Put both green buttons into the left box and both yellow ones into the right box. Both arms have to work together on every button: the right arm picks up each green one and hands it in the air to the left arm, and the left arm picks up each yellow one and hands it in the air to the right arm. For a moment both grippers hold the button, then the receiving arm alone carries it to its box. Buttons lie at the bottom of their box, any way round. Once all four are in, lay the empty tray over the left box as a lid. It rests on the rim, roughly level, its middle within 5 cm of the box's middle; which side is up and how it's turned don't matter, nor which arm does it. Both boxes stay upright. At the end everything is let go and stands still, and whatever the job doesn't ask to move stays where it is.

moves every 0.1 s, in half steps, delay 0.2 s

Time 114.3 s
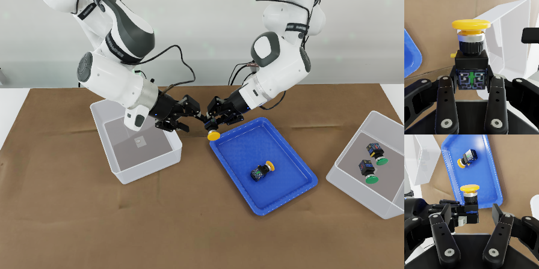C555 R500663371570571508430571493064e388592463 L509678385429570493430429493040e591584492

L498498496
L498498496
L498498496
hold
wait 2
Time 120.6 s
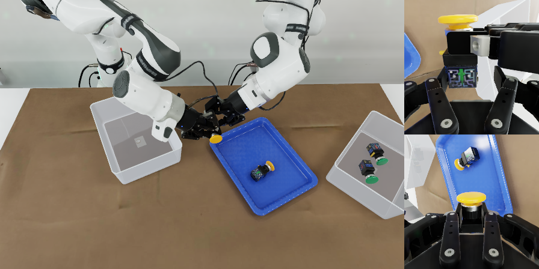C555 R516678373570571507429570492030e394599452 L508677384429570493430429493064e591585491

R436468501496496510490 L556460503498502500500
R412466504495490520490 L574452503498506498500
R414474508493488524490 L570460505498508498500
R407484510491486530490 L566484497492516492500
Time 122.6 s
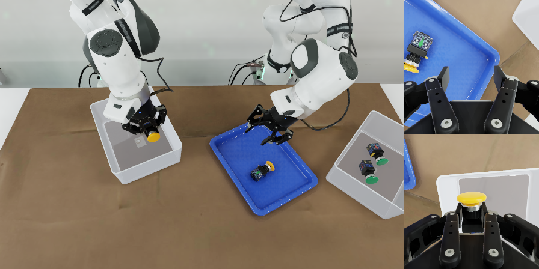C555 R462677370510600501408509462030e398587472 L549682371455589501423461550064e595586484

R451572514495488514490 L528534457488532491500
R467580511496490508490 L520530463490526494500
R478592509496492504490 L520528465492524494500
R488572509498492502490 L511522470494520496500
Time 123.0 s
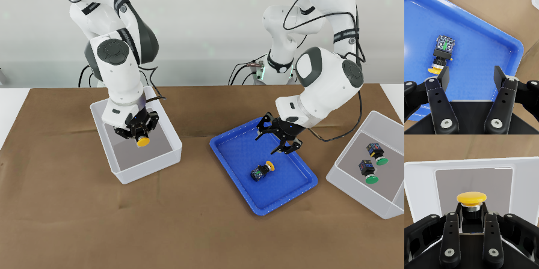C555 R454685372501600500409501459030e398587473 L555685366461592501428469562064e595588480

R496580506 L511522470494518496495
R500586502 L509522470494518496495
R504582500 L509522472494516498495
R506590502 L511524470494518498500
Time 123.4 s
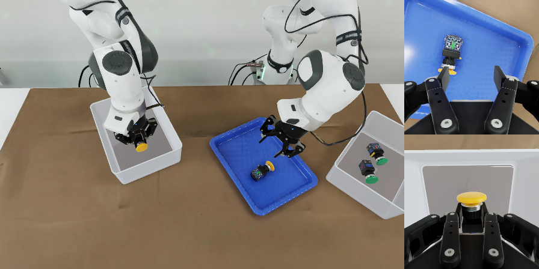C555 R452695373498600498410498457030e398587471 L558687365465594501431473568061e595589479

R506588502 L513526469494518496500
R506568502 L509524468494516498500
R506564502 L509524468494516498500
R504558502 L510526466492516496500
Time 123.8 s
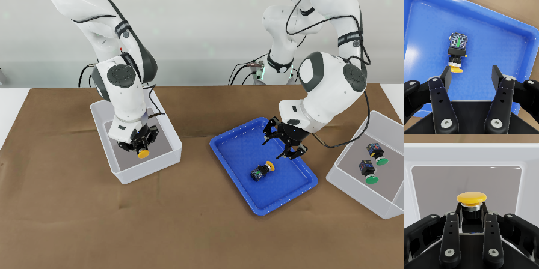C555 R452707373499600499410498456030e396590466 L561688363467595501435477572058e596589478

R504550502 L509524468492516496500
R504538502 L512526466492516496500
R504526502 L514526467492518496500
R502518502 L509524468494516498500
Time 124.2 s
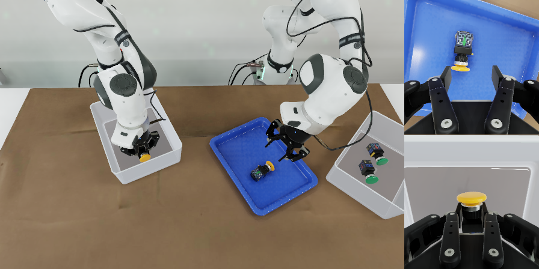C555 R452712373499600499410499456030e395592462 L563689362470595500437480575058e596589477

R502514502500500500528 L509524468494516498500
R500512502500500500528 L507524468494516498500
R502512502500500500528 L509526468494516498500
R500510502502500498519 L509526468494516498500
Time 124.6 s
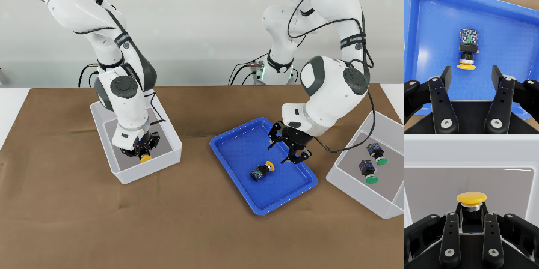C555 R452713373499600499410499456039e395592461 L565690361472596500441483579058e596590476

R500508502502500498506 L512526466492516496500
R500506502 L509526468492514496500
L503522470494512498500
L499520476496510500500
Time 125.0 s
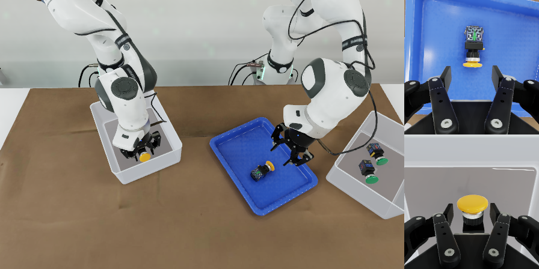C555 R452715373499600499410499456058e395593461 L567691359474597499443486581058e596590475

L497518478498510500500
L497518478498508500500
L497518478498508502500
L497516480498506502500
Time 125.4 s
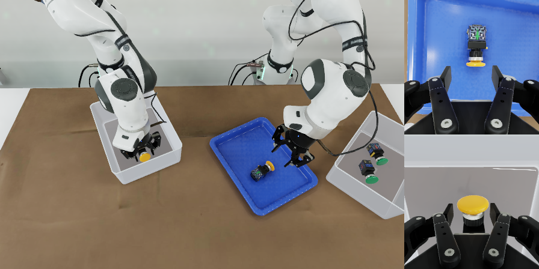C555 R452715373500600500410500456058e395593460 L568692359475597498445487583058e596591474

L497512484
L494506490
L494498498
L494494502
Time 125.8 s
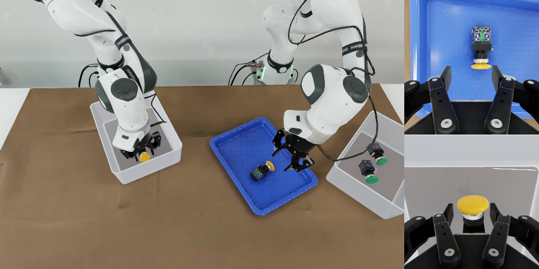C555 R452715373500600500410500456058e395593460 L568694356475597498447488584058e596592472

L494494504
L494494506
L496496506
L498496506
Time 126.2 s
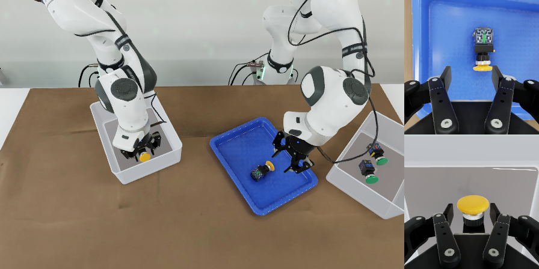C555 R452715373500600500410500456058e395593460 L568694355475597498448488584058e596593471

L500496506
L502496506
L502496506
L502498506
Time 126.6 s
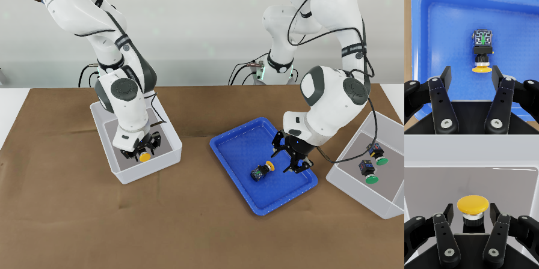C555 R452715373500600500410500456058e395593460 L567694355474597498447488584058e595592471

L500498508
L500500508
L500500508
L502502508
L502502506
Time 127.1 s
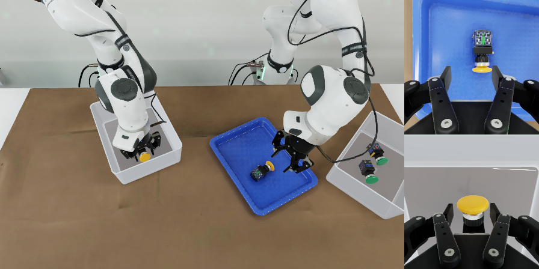C555 R452715373500600500410500456058e395593460 L567694355474597497447488584058e596592471

L502502504
hold
hold
hold
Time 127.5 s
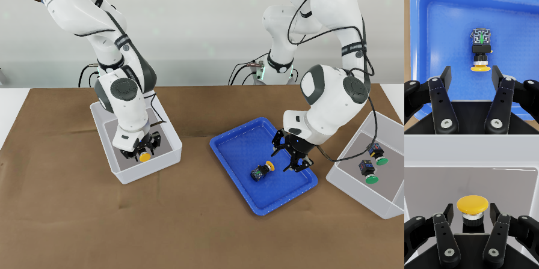C555 R452715373500600500410500456058e394593460 L568694356474597498447488584058e595592472

hold
R500484500 L486506497500500492500
R500472500 L472512497503500484500
R498444500 L448522492503500470505
R494420504 L431532487504498458505
R492426506 L437532479504496464505
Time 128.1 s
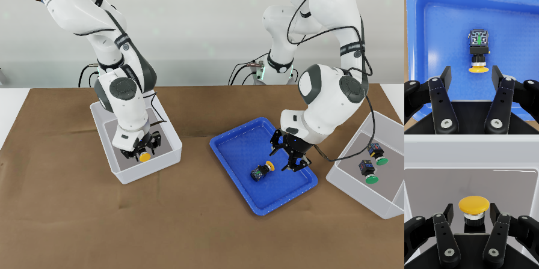C555 R453713372502600499410501456058e395592462 L565694357478598499448490585058e594592472

R490416508500500506500 L447538472503496470500
R490412510500500506500 L469544467503496474500
R490422508502500506500 L488540465503496476500
R488416507502502506500 L496546466503496482500
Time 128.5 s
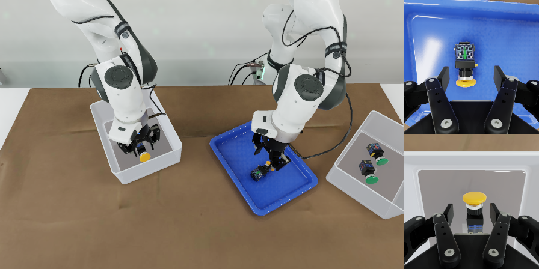C555 R454701372502600499410501456058e397589467 L554698359493600500448496585063e589594470

R490414506 L499548470501494488500
R492420506 L503546472500494490500
R490424506 L505546472498494492500
R490434506 L503544470498496492500
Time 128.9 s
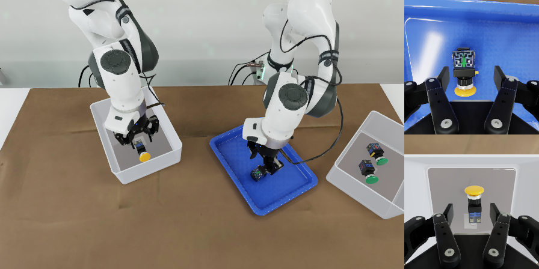C555 R453689372501600499410501456058e399587473 L553704358497600502447497585063e587597466

R490442506 L501540472496496492500
R490452506 L501538474496496492500
R492460506 L501534474496496492500
R490470506 L501526476496496494500
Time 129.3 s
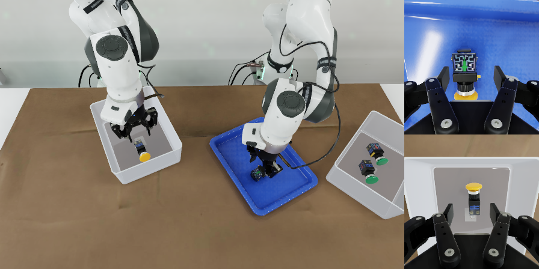C555 R453681372501600499410500456058e401585476 L553708358497600502447497585063e586598464

R490474506 L503526476496496494500
R490476506 L503528478496496494500
R490474506 L503532478498496494500
R490472506 L503534480498496494500
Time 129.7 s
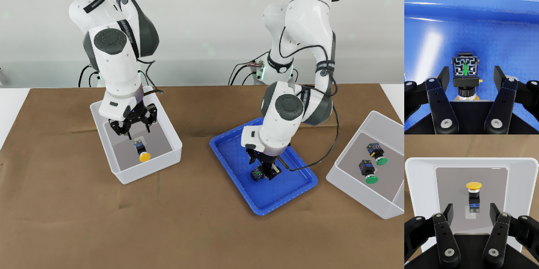C555 R454678372501600499410500456058e402585478 L553710357497600502447497585063e586599463

R490472506 L503536480498496494500
R490478506 L503530480496496494500
R490482506 L503524480496496494500
R490488506 L503518480496496494500
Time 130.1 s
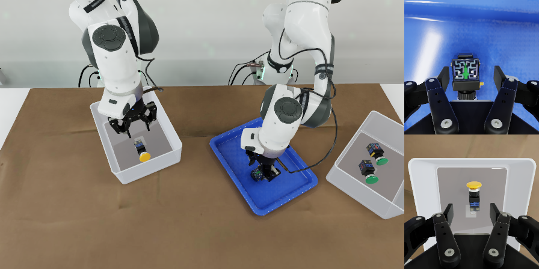C555 R454676372501600499410500456058e402585478 L553713357497600502447497585063e586600462

R490490506 L503516482496496494500
R490490508 L503514482496496494500
R490490508 L503514482496496494500
R490490506 L501514486498496494500
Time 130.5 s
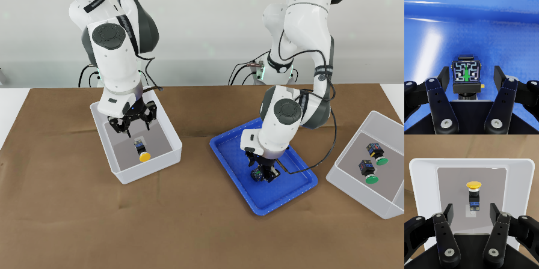C555 R454675372501600499410500456058e402585478 L553713357498600502447497585063e586600462

R492492502 L499510488
R494496502 L496504490
L496498490
L498496492
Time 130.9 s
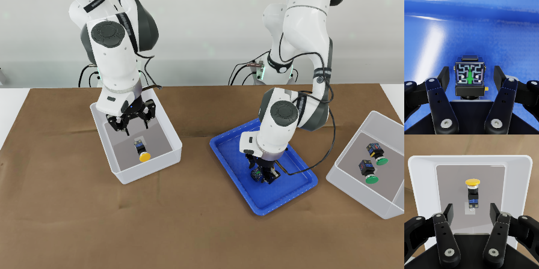C555 R453674373500600500410499456058e402584479 L554715356500600501446499584063e585601461

L500496496
hold
L502500504
L502500506
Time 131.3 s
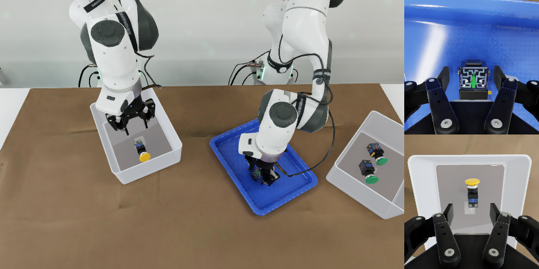C555 R452674373499600500410499457058e402584479 L553715354500600500445500584063e585602460

L502500504
L502500504
hold
hold
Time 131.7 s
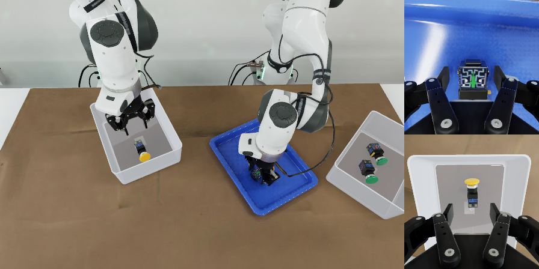C555 R452674373500600500410499457058e402584479 L553715354501600501445500584063e585602460

hold
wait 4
L500498500500500500460
L500498500500500502460
R508498498500500498500 L500498500500500502460
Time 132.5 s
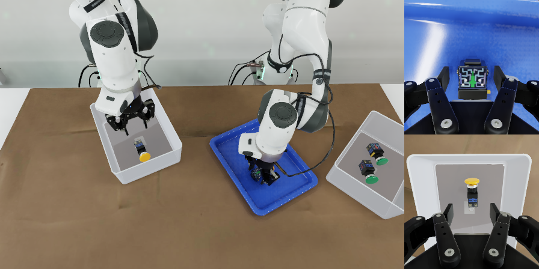C555 R452674373499600500410499457058e402584479 L553715355501600501445500584063e585602460

R512498501500502494500 L500498500500500502460
R524496501500504490500 L500478502500500502461
R532492501503506486500 L498458502500502502461
R538490502503506482500 L490430506500498502461
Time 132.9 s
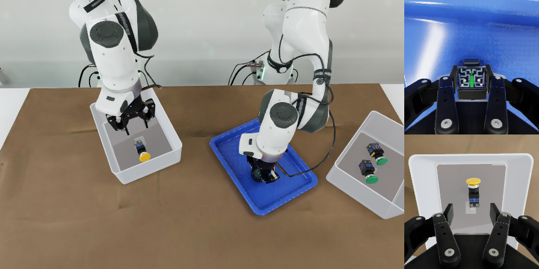C555 R453674374502600501410502457058e402584479 L554715354501600501445500584039e585601460

R544488500503508480500 L484406509502496504490
R538488498501508482500 L481410513502494506490
R542486498501508482500 L469424521505484514490
R548484498503510478500 L459442526509472522490
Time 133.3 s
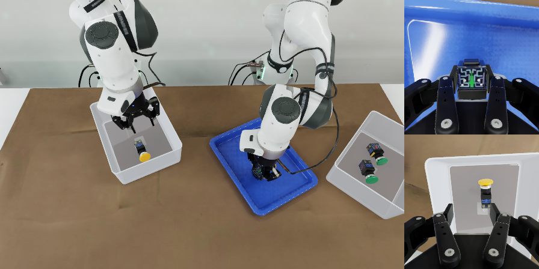C555 R458673375510599504409510461058e402584479 L553707354501600501445499583039e585600462

R554482500503510476500 L447456530513464531490
R556482501503512474500 L441462529515460533490
R558482501503512474500 L437462531515458533490
R558484503505512476500 L435460531515458533490
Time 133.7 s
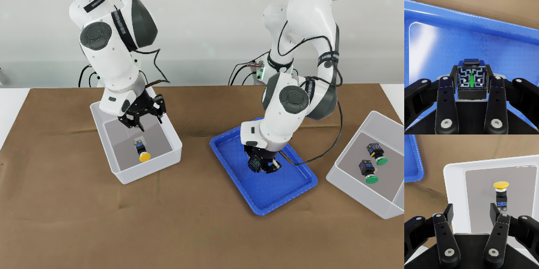C555 R466671376523597506409524466058e402584479 L547698357489599505433489573039e587598465

R556486505505512476500 L434456533515458533490
R558488507505512476500 L436456535514458535490
R560490507505512474505 L438456537514458535490
R560492507505512474505 L440458541515456533490
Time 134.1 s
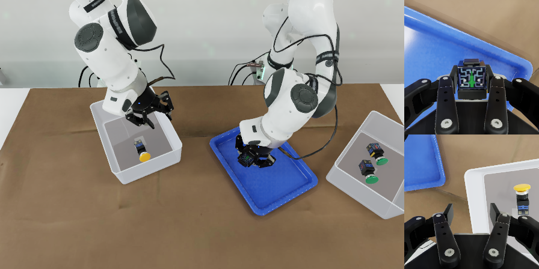C555 R475669377536593508411537473058e402584479 L537694359472596508422473557039e587597466

R560492509505512474505 L442460543513456533490
R560492509505512476500 L442460541513456531490
R560492509505512476500 L444460542511454531490
R560492511505512476500 L446462540511454531490
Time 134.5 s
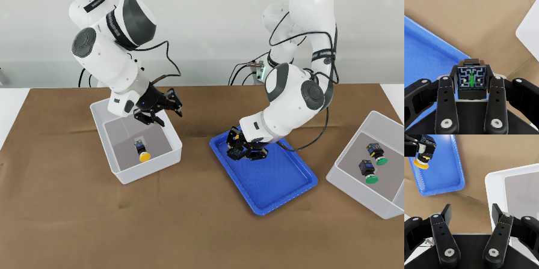C555 R482667378548587509415549480063e403584480 L529689363458590509418458540039e588595468

R560492511505512476500 L448462540511454531490
R554494510505510478500 L456466538511458529490
R542496508503508484500 L470472533509466522490
R534496506501506488500 L477476529507470518490
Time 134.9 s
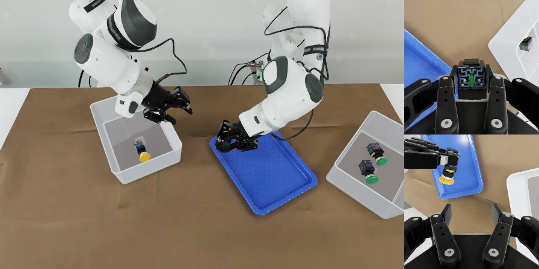C555 R492665380562578509423562487063e403584480 L518684367442581504420442517039e589592473

R530496505500506490500 L481478523505472516490
R526496505500504492500 L483480521503474514490
R524498505500504494500 L487482521503476512490
R522498505500504496500 L489484520503478512490
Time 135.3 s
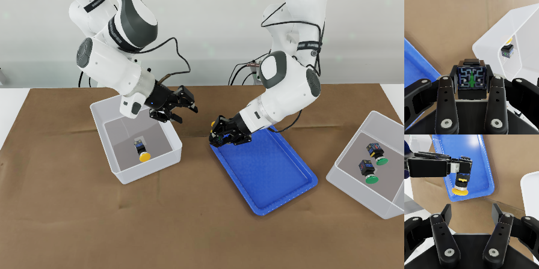C555 R495664380567574508426567490063e403584480 L513681369435576501424435505039e589590477

R520498505500504496500 L491486520502480510490
R520498505500502494500 L491486518502480510490
R520498505 L491486518502480510490
R518500505 L495488516502484508490
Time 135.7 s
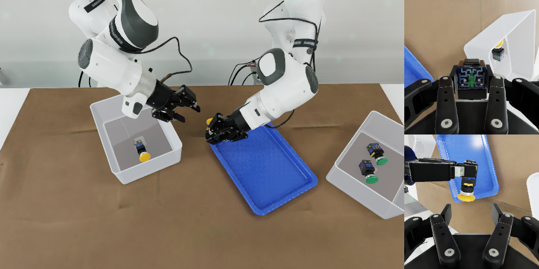C555 R497664381569572508428569492063e403584480 L511679370432573498427431498039e589589479

R516500505 L501490516500488504490
R514500505 L505494512500490502490
R512500503 L506494510498490502490
R512502503 L506494510498492502490
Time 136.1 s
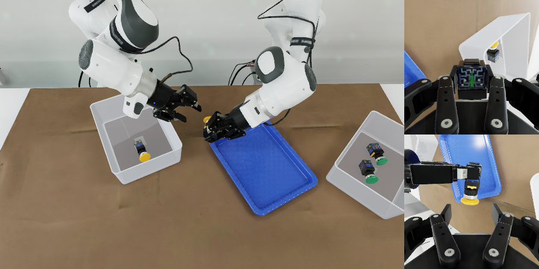C555 R498663381569572508429570492063e403584480 L509678371430571496429430495039e589589480

R512502503 L506494510498492502490
R510502502 L503496512498494502490
R506500502 L504496510
L502498506
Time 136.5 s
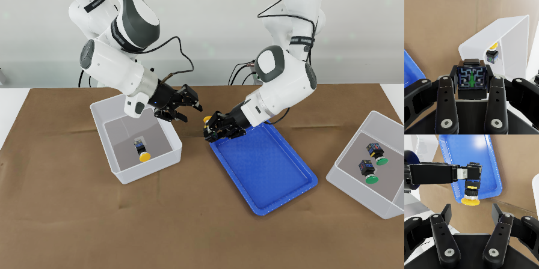C555 R499663381569572507429570492063e404584480 L510678372430571494429429493039e589588481

hold
hold
L498502494
L498502494
